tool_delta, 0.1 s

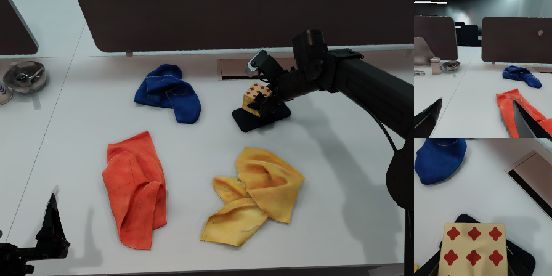R 130 528 476, -53 77 35, 58 2 82, 54. L -292 418 153, -5 -1 100, 100 -1 5, 88. Camera 593, 0 83 56, 100 0 0

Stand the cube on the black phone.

R495511494498503501485
